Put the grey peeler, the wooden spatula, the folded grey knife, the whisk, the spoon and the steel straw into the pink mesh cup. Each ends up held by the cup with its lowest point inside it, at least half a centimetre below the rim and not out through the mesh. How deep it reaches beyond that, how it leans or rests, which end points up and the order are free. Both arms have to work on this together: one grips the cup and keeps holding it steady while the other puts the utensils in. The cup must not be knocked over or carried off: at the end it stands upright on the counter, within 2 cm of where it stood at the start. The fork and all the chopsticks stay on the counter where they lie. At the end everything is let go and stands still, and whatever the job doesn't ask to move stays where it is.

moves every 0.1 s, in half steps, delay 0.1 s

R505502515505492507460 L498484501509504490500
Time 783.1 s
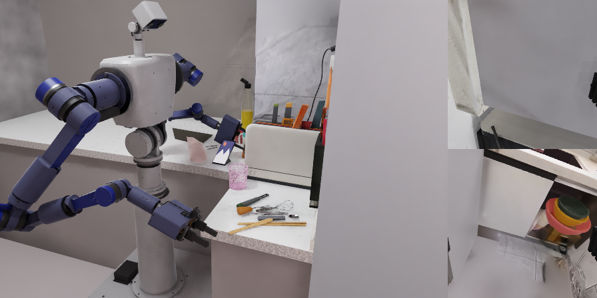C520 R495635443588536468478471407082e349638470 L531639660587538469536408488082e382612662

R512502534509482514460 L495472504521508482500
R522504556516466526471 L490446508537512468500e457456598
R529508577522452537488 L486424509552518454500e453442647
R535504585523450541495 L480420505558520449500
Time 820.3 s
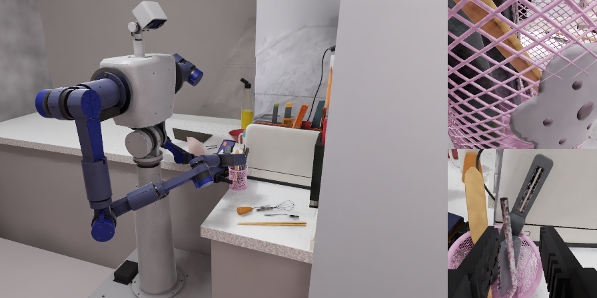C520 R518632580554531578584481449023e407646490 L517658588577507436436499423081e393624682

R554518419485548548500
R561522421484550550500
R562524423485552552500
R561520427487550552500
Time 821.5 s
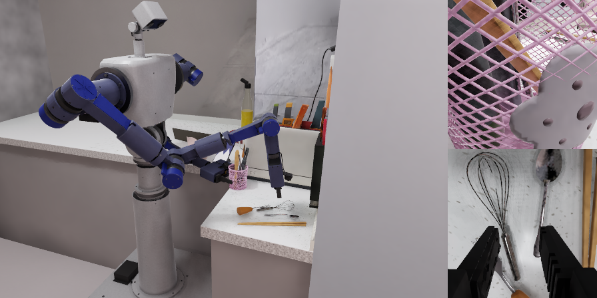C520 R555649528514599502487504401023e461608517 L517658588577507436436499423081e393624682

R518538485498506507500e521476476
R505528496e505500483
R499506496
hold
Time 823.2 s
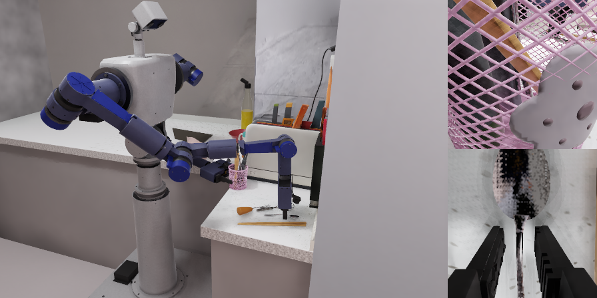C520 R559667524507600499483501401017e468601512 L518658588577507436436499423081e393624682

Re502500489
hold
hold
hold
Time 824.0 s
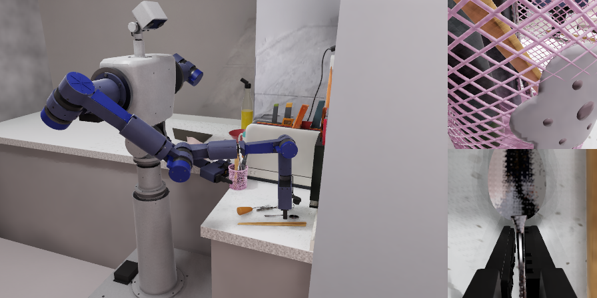C520 R559667523507600499483500402005e468601510 L518658588577507436436499423081e393624682

hold
hold
R500482500
R500464500
R488446519504492488500
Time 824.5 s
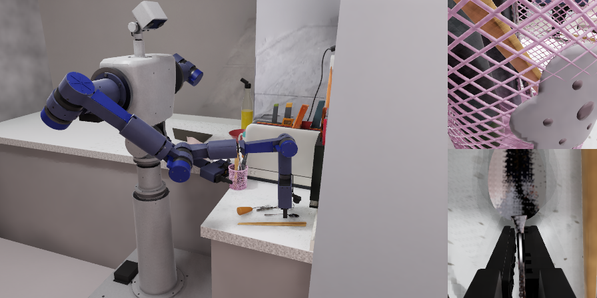C520 R559664523507600499482500402005e465604511 L518658588577507436436499423081e393624682

R476434540508484474500
R464434560512478462500
R454438574515474454500
R448442580517472452500
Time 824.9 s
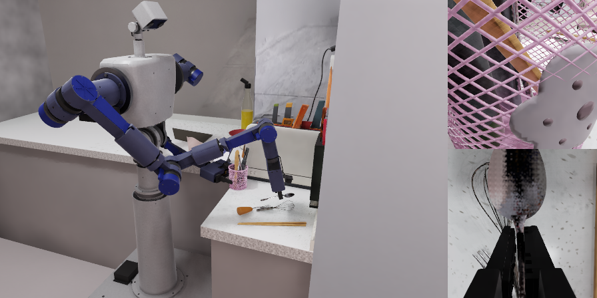C520 R553648536533594511500512401005e452619513 L518658588577507436436499423081e393624682

R450440580517470452500
R448450580517470452500
R450446580516472450500
R446446581517472452500
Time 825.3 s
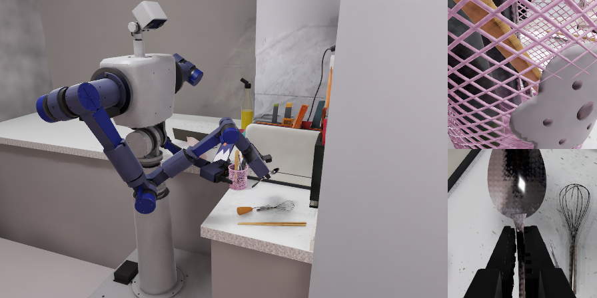C520 R544636551558576529525518405005e433633513 L518658588577507436436499423081e393624682

R448450580517470452500
R446454581516470450500
R447454583518470449500
R444470582516470450500
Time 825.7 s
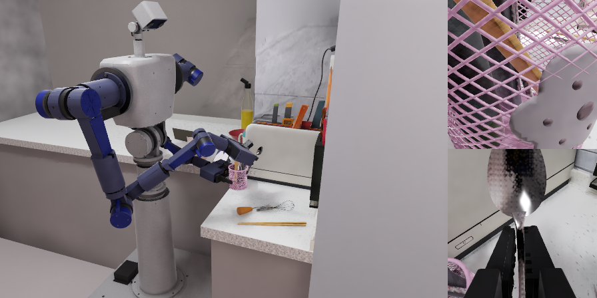C520 R532623571573539555555512418005e413643503 L518658588577507436436499423081e393624682

R445484579516472450500
R458498560513478466500
R472504540509486478500
R487506517504492488500
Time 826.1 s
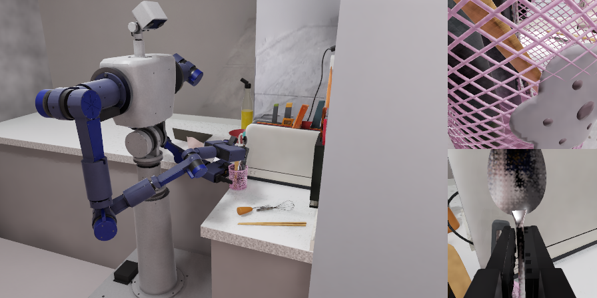C520 R523620584571514569570502428005e405646489 L518658588577507436436499423081e393624682

R497504503
hold
hold
hold
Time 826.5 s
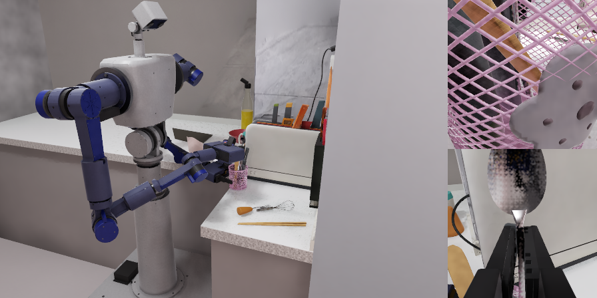C520 R522621585570511571571500430005e406646484 L518658588577507436436499423081e393624682

R497516499501502504500
R497534499505502507500
R497550499
R495560498
R497548497
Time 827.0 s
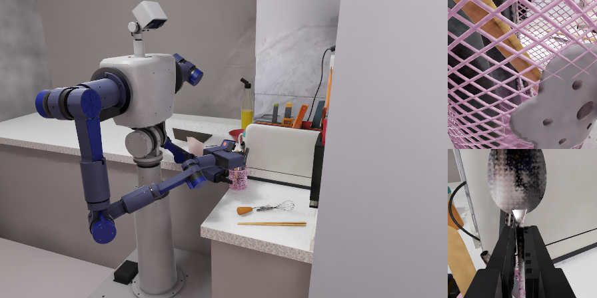C520 R522629585570511570570504429005e404646482 L518658588577507436436499423081e393624682

R499534496
R499528498
R497528499
R497526499
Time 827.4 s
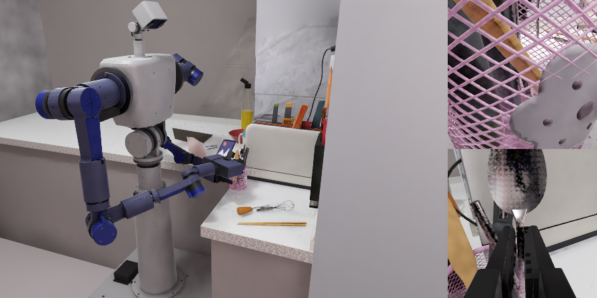C520 R521637585570511570570504429005e405644476 L518658588577507436436499423081e393624682

R499524498
R500512500
hold
hold
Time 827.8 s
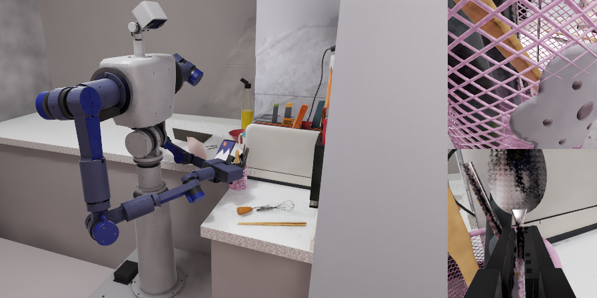C520 R521640585570511570571504429005e407644474 L518658588577507436436499423081e393624682

hold
R500502500500500500525
R500500500500500500525
R500498500500500500513
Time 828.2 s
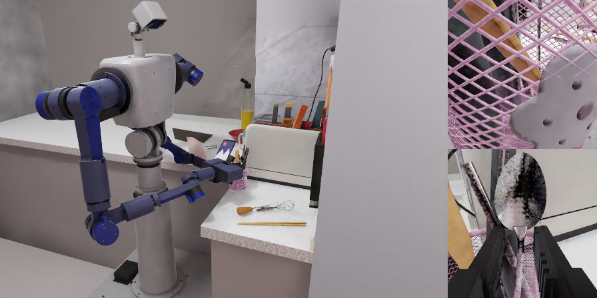C520 R521640585570511570571504429023e407644474 L518658588577507436436499423081e393624682

hold
hold
hold
hold
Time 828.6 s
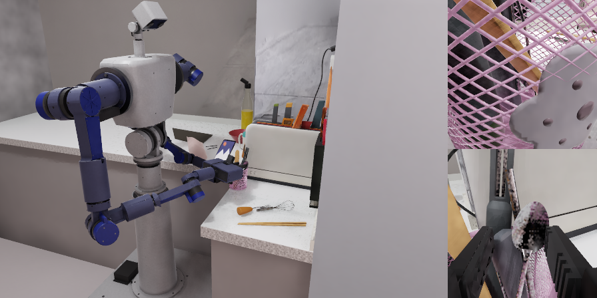C520 R521640585570511571571504429029e407644474 L518658588577507436436499423081e393624682

hold
R488494490
R477488476
R487490452492506518500
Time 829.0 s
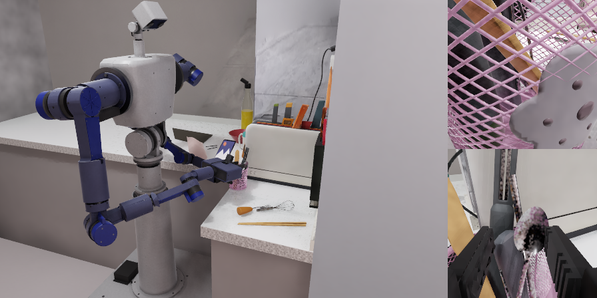C520 R520639583570511571571503429029e404644475 L518658588577507436436499423081e393624682

R498494430483514536500
R526504418475522549500
R547520424468524560500
R560514425467526563500
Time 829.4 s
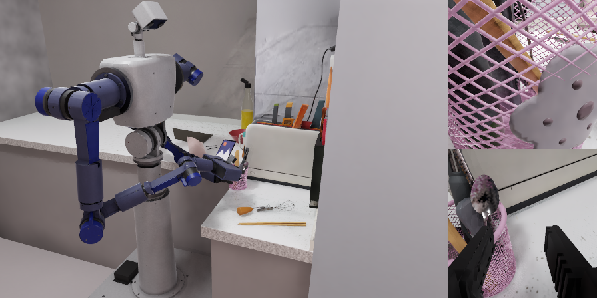C520 R523642566567549556557514419029e405645493 L518658588577507436436499423081e393624682

R558514430467524563500
R560508430467524563500
R561506432469524562500
R561504432469524562500
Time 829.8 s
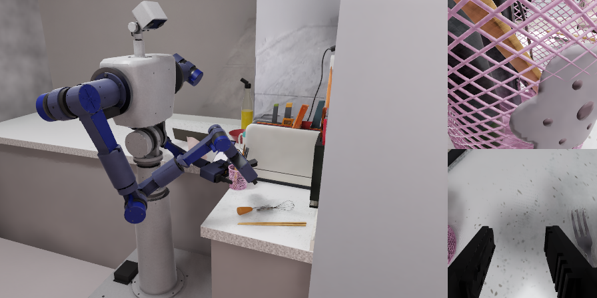C520 R535646551541587528533515407029e437631507 L518658588577507436436499423081e393624682

R561502432468524565500
R557508433469522562500
R554516436470522558500
R531528461482514534500
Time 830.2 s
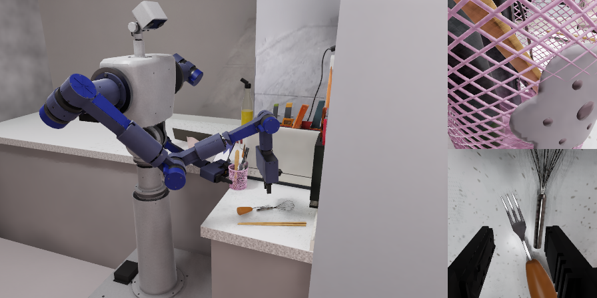C520 R546650536497600502511503401029e463607511 L518658588577507436436499423081e393624682

R510534488493504511500
R501526497
R500506500
hold
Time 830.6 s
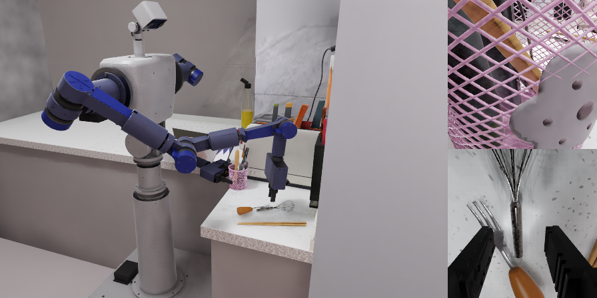C520 R548654535493600500509500400029e470596512 L518658588577507436436499423081e393624682

hold
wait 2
R499516503500496500490
R499532503503494501490
R499544503503496501495
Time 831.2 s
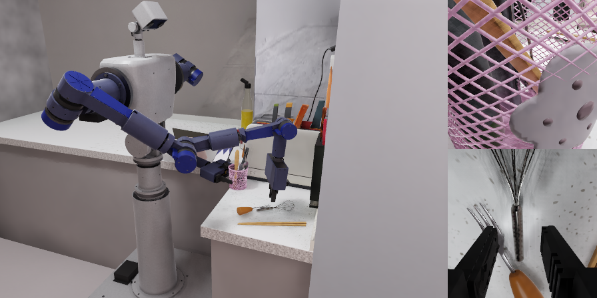C520 R548657535493600500511501401022e470597512 L518658588577507436436499423081e393624682

R498552501
R498538501
R498520501
R498514501
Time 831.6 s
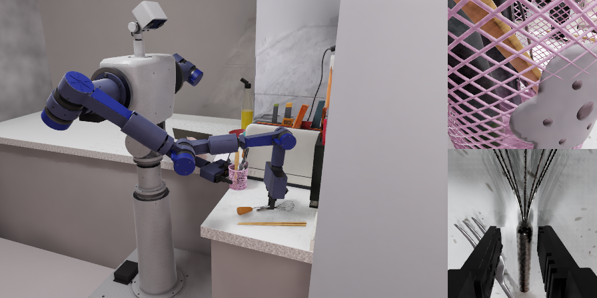C520 R548665536493600501512502401021e469598512 L518658588577507436436499423081e393624682

R498514501
R499508498
hold
hold
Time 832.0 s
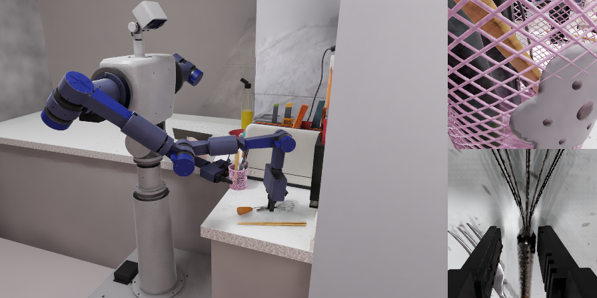C520 R547666536493600501512502401021e469599512 L518658588577507436436499423081e393624682

hold
R500500500500498500487
R500500500500498500487
R500500500500500500495
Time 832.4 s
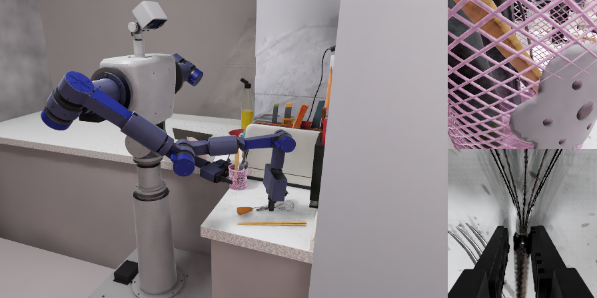C520 R547666536493600501512502401011e469599512 L518658588577507436436499423081e393624682

hold
hold
hold
R500482500
R500464500
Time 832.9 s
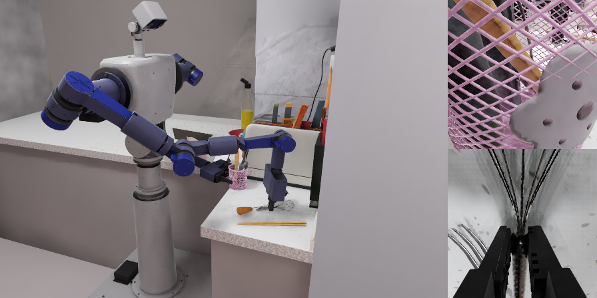C520 R547665536492600501512502401009e467600512 L518658588577507436436499423081e393624682

R490446520504494488500
R478432540510488475500
R466432559519482464500
R460434574522476456500
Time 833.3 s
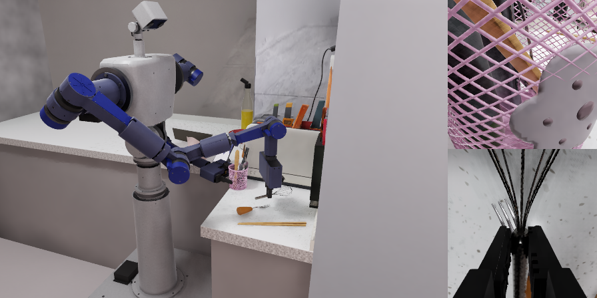C520 R544651543510599508521506402009e459611513 L518658588577507436436499423081e393624682

R452442581522474454500
R452440581523476451500
R452442581525476451500
R451446581525474451500
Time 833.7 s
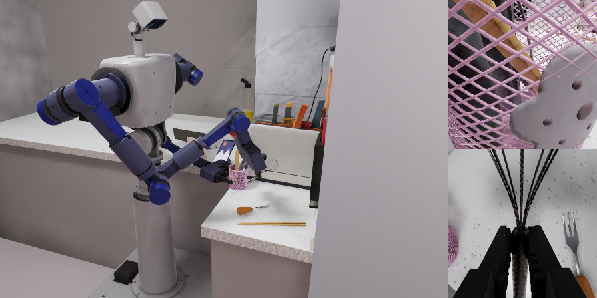C520 R535637561541586530542511410009e441628512 L518658588577507436436499423081e393624682

R449448582523474451500
R449454582523474451500
R451466581526474453500
R451478581526476453500
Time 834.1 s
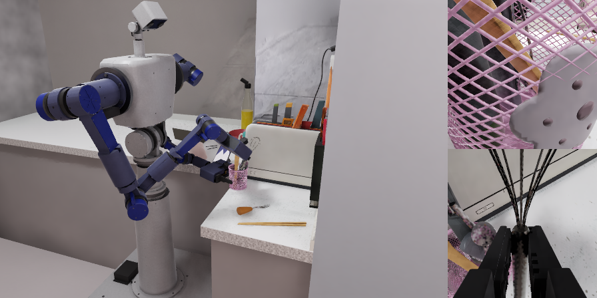C520 R525626579561558554563506422009e422639507 L518658588577507436436499423081e393624682

R460494559517482464500
R470504541511486477500
R488504519505494490500
R497504503
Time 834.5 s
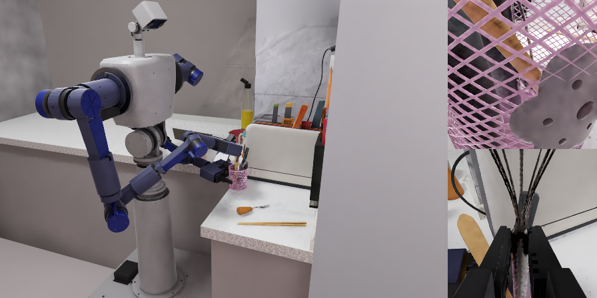C520 R518626588565540565571499430009e410644500 L518658588577507436436499423081e393624682

hold
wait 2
R497522499
R497544497
R496550495
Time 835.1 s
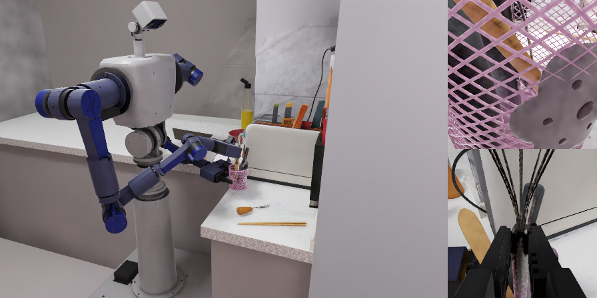C520 R518630588565540565571499429009e408645499 L518658588577507436436499423081e393624682

R494548496
R495540498503498501500
R497534499
R499530496
